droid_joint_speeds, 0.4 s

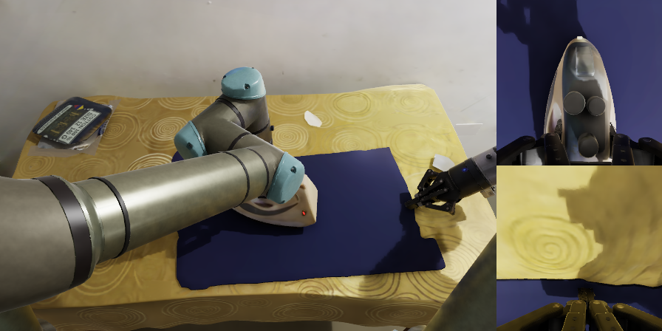R joints 53 -64 110 -103 -58 -140, 501 -332 18, -6 70 -71, -100 -8 0, 2. L joints 51 -73 106 -126 -95 61, 507 41 95, -1 -9 -100, 99 -15 1, 44. Camera 15 10 775, 63 8 -77, 4 -100 -7

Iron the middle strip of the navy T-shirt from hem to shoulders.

[0.00, 0.00, 0.00, 0.00, 0.00, 0.00, 0.98, 0.08, -0.07, 0.08, -0.01, 0.00, 0.08, 0.95]
